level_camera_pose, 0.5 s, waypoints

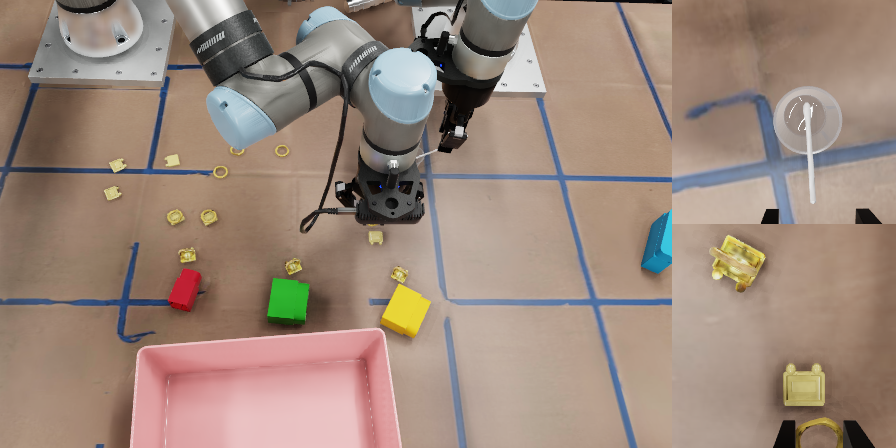R 105 765 448, 1 100 0, -100 1 -3, 24. L 226 720 577, -3 100 0, 16 0 99, 36. Camera 804, 5 87 49, 100 -6 0
R526691362501600500400501497024 L556680394497600500516500599036

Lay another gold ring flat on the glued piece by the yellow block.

R528692361501600501400501497015
